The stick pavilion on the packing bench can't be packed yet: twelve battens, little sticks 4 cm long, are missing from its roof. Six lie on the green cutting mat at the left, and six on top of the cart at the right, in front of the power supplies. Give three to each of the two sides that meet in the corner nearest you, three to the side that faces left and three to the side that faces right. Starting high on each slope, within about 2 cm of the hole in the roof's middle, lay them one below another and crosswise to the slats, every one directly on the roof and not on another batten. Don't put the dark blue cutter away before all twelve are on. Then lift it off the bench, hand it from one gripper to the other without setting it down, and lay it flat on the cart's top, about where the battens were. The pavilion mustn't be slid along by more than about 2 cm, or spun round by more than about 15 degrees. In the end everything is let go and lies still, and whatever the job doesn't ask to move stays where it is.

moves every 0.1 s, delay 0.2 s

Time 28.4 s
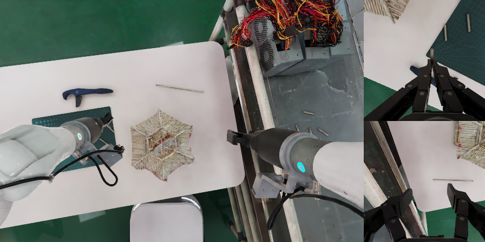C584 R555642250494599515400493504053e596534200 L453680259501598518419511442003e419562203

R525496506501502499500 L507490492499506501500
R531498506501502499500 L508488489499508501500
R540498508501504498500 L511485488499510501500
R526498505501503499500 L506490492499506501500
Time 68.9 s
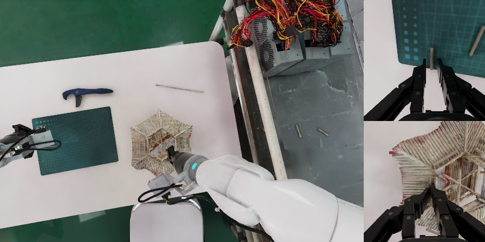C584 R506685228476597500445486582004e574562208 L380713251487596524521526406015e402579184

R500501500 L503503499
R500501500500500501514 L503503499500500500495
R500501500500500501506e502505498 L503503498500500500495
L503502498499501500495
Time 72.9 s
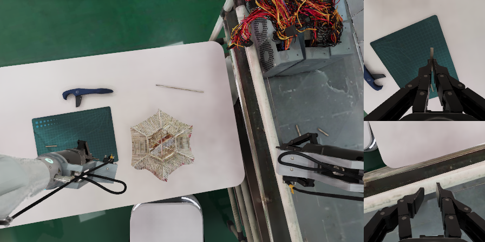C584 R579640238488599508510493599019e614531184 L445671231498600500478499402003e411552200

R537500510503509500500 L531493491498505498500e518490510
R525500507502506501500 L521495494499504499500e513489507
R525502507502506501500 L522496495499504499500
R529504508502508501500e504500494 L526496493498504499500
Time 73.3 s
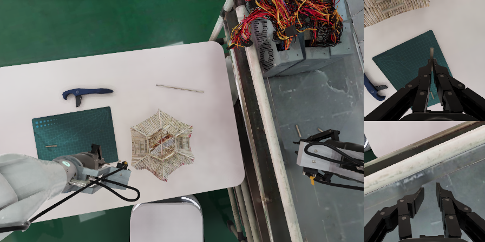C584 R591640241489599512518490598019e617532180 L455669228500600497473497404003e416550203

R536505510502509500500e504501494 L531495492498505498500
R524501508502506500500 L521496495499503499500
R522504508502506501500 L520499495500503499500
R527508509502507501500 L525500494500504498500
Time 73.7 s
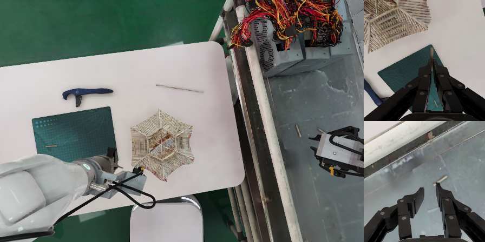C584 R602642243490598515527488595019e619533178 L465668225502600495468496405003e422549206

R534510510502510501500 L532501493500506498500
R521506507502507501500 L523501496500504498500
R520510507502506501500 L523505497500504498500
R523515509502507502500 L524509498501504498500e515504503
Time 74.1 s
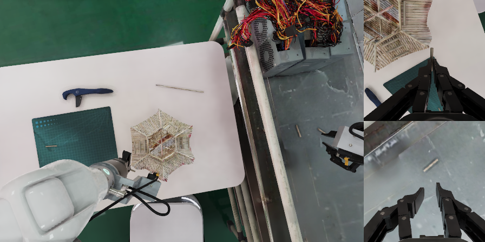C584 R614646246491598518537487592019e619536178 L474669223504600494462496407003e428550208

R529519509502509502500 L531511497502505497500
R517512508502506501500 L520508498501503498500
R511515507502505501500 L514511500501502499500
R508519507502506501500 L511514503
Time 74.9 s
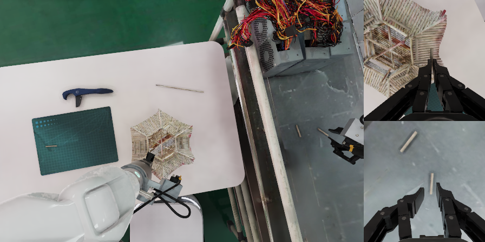C584 R628660249492597522552485584019e619545179 L488678223507600497457501410003e435556209

R501506504 L503506502e501511498
R500506504501502501500 L501505502501501500500
R498506505 L501505502
R499506505 L502505502
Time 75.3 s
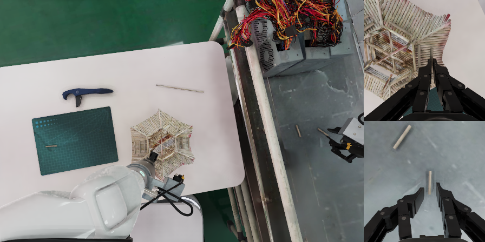C584 R628664250492597523554485583019e618548180 L489680224507600498456501410003e437559209

R498506505501501500500 L501505502
R498505505 L502504503
R499502503 L501503502
R499499503
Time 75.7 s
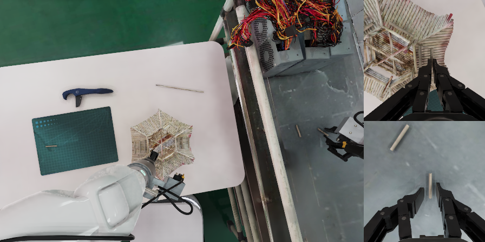C584 R628666250492597523555485582019e618549180 L489682224507600498456502410003e437560209

R498498505
R498498504
R498498504
R498498504
R500497504
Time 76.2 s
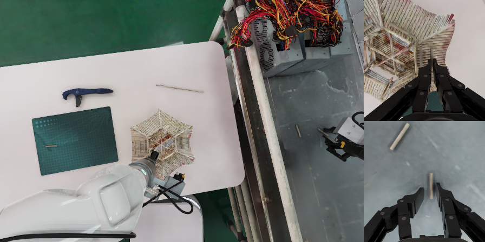C584 R628667250492597523555485582019e618550180 L489682224507600498456502410003e437561209

R500497504
R499498504
R498498504
R498498504
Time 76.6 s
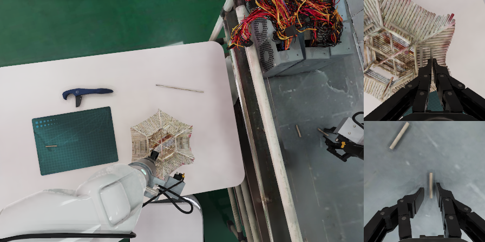C584 R629667250492597523555485582019e618550180 L489682225507600498456502410003e437561209

R498498504
R498498504
R498499504 L500501500
R498500504
R498500502
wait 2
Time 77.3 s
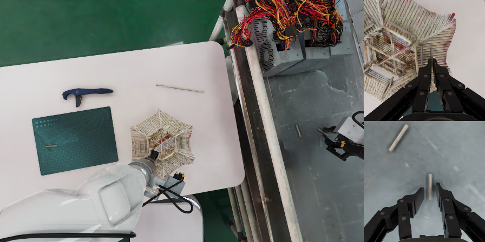C584 R628667251492597524555484582019e618550180 L489683225507600499456502410003e437561209

hold
hold
R501500502500501500495 L501502499
R501501503500501500495 L501503499
R499502502500501500495 L500503499
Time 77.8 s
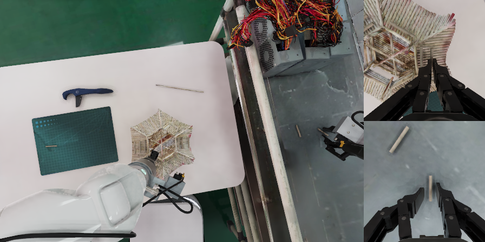C584 R628667251492597524555484582019e618550180 L490683225507600499456502410003e437561209

R498503501 L500503500
R499502500
hold
R498502500 L500501500
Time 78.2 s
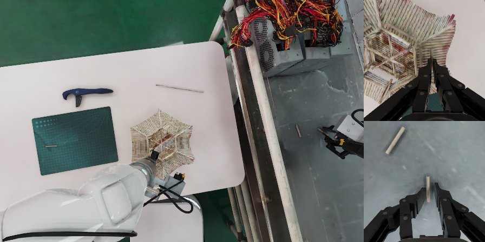C584 R629667251492597524556484581014e617550181 L490684224507600498456502410003e438562208

R499502500 Le497506498
R499502500500500501495 L500501500500500500514e497506498
R499502500500500501495 L499501499500500500507
R499502499500500500495 L498500500
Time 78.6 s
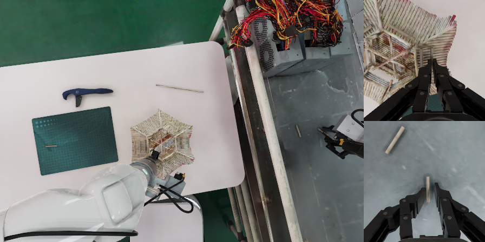C584 R629667252492597524556484581013e617550181 L490684224507600499455502410006e438563208

R498502499500499500495
R499501498499499500495
hold
hold
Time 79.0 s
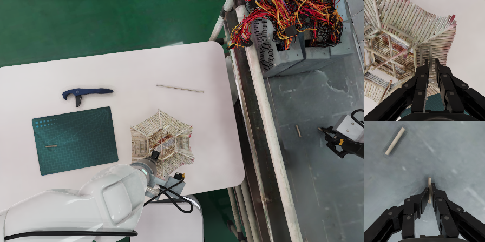C584 R629668251492597524556484581003e617551181 L490685224507600499455502411010e437564208

hold
hold
R498493500500499500509 L498494498
R498485500500497499500 L498489497
R495470499499493498500 L493479496499499500500
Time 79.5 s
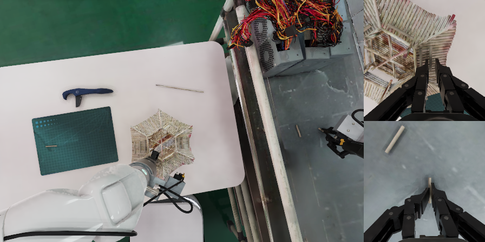C584 R628667251491597524555485582003e617549182 L489684224507600499455502411010e437562208

R491461496497489498500 L488473494497499501500
R482463497498490499500 L480475497497498502500
R477470497498492499500 L478481499498497502500
R475473493498491499500 L476484500498496502500
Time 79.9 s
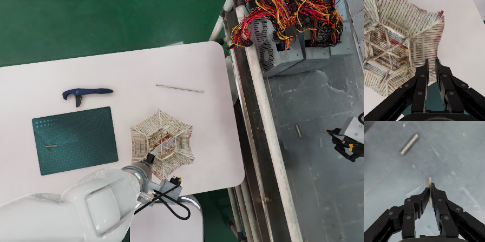C584 R623654250491598520545486588003e617543182 L485675222506600496457499410010e433558208

R486481495499495499500 L485489500498497501500
R482486495499495499500 L483494502499497501510
R476488492498493499500 L477496502499497501510
R467485493498491500500 L471495504499497501508e482488496
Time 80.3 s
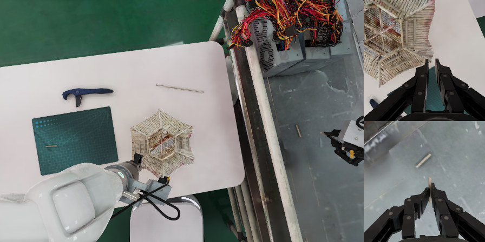C584 R615647247490598516536488592003e617537181 L478670222505600494461496408012e428553208

R479489495499495500500 L480497503e488488497
R478492495499494499500 L482499505500497501500
R473493492498493499500 L478501505500496501500
R466492492498491500500 L472502506501496501500
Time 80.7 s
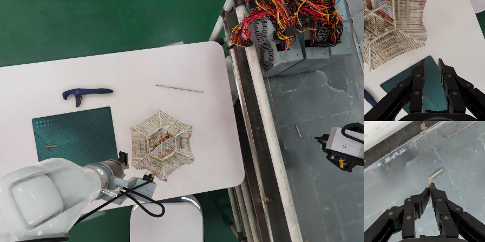C584 R604642244489599513527490596003e617533181 L469669223504600493464494407020e422551206

R477494495499494500500 L479502504501497501500
R475495494498494500500 L481503505501497501500
R470496493498493500500 L478504507501497501500
R463495493498492500500 L472506507501496501500
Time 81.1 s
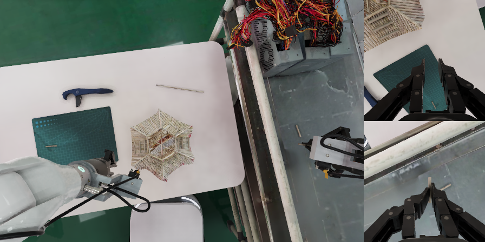C584 R593640240488599509518493598003e615531182 L460670224503600494468495405020e417550203

R475496495499494500500 L481505505501497500500
R474497496499494501500 L481505505501497501500
R469498493499493501500 L478507507502497501500e488498494
R461498492498491501500e487489511 L473508507502497501500
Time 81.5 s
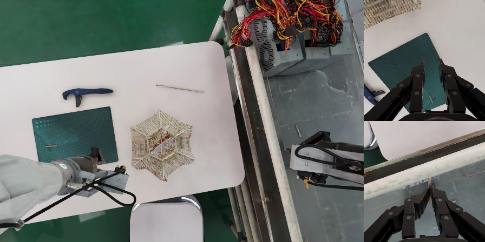C584 R582639237488599505509496599003e612529185 L451672226502600495472496404020e412551201

R474499496499494500500e489489508 L482505505
R475500497500494500500 L483506506501497500500
R470501494499493501500 L478509507502496500500
R463501492498492501500 L472510508502495501500
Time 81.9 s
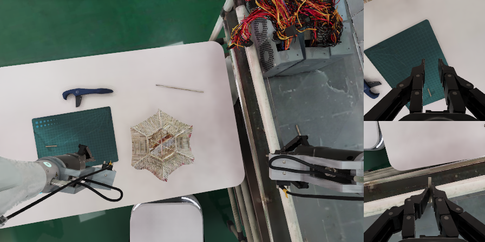C584 R570639234487599502499498600003e608527189 L443674228501600497475497403020e407551198

R473501495499494501500 L481507505
R473503495499494501500 L483507505501498500500
R469506494499493501500 L479510506502497500500
R461506492499491501500 L473512507502495501500
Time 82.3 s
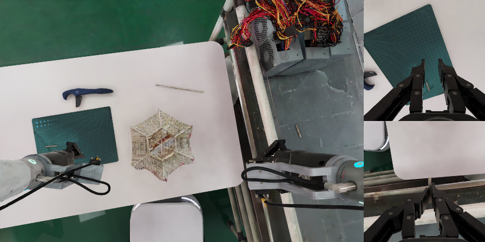C584 R559640231486599499490500600003e603526193 L434677230500600499479499402020e403552195

R473504495499494501500 L482508505501497501500
R474507496499494501500 L483509505501498500500
R470510495499493502500 L480512506502497500500
R463512494499492502500 L475514505502495501500
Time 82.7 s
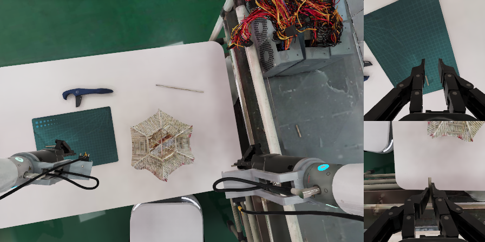C584 R547642228485599496481501598003e597527197 L426681232500600501483501402020e400554192

R474508496500494501500 L483509504
R475511496500494501500 L484511505501498500500
R473516497500493502500 L481514506502497500500
R466519495500492502500 L477516505502496500500
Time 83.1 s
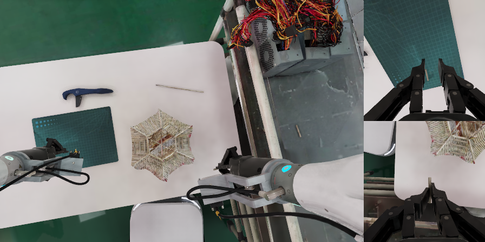C584 R536646226484598494472502596003e591529202 L418685234499600503487503401020e398557190

R477513498501495501500 L484511504502497500500
R478516499501495502500 L485512505502497500500
R477522500502493502500 L483516506502497500500
R472526498502492502500 L478519505502496500500
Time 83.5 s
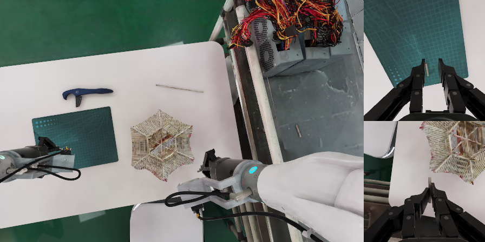C584 R526653224482598493463500593003e585534205 L411691235499600506491505401020e396560187

R480518499501494501500 L486513503501497500500
R484521499501495501500e491521505 L488514503501497500500
R484527502503494502500e492526504 L487518506502497500500
R480532500503493502500 L483522504502496500500
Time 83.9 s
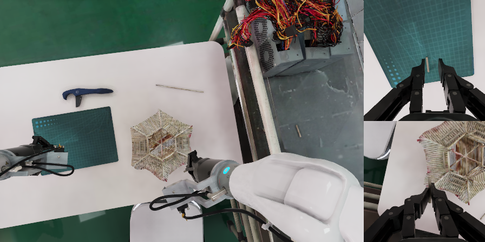C584 R518661224481598493455497589003e580540208 L404697237498600507495507400020e396564186

R485522500502495501500 L489515503501497500500
R489520501501496501500 L491514503501497500500
R493521503501497501500 L493515505
R494521502501498500500 L491515502501497500500
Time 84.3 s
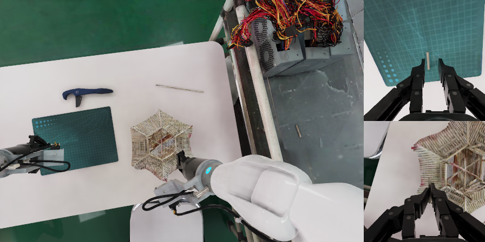C584 R512671224479598494448494585003e577548209 L398703238497600509499509400020e398568186

R494517502501498500500 L494512503501497500500
R494513502e498517499 L496510503
R497510501501499501500e501515498 L498508503501499500500
R498508501 L499506502e501508497
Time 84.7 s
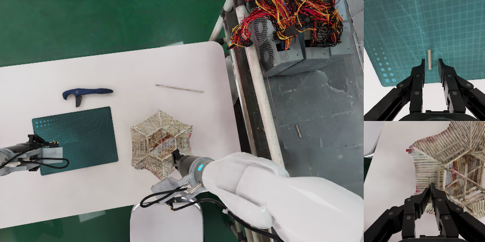C584 R510678225479598495445493583003e574553209 L394709238496599509502510400020e399572186

R499507502 L498506502
R499508502 L496506500
R498508502 L497506499
R498508502 L499506500
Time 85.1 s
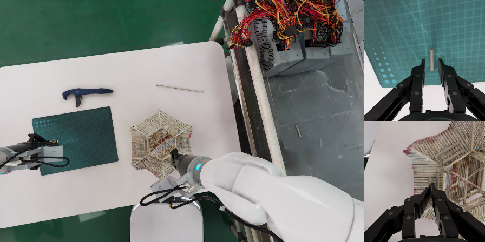C584 R509681225478597495445492583003e574557209 L393711239496599510502510401020e401575185

R499506501 L500505501
R500503500 L501502502
Re502506498 L501501502
Re502505498
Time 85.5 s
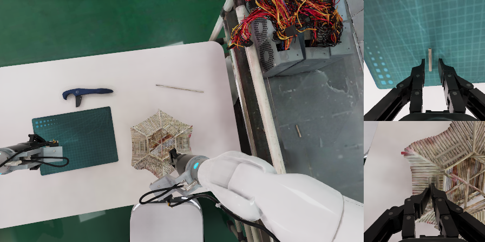C584 R508683225478597495445492583003e573559209 L393712238496599510503510401020e402576186

hold
hold
hold
hold
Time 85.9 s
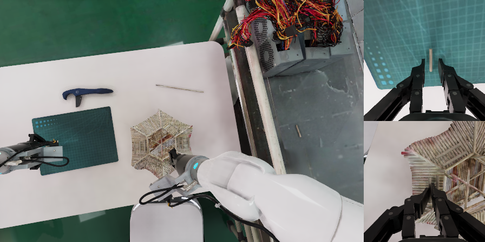C584 R508683225478597495445492583003e573560208 L393713239496599510503510401020e402576186

hold
hold
hold
R500501501
R500502501 L500502500
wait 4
R498501498 L500501500501499500495
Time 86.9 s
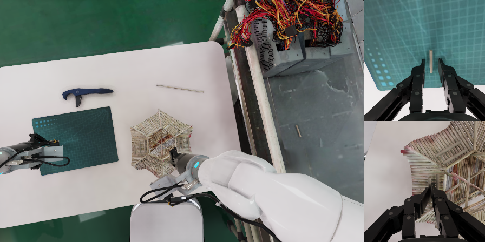C584 R508684226478597495445492583003e573560208 L393713239496599510503510401020e403577186

R498502497 L499502501501499500495
R498503497 L497502499500499500495
R500503497 L498502499
R500502498501500499500 L501502499
R501502499 L501501499500499500500
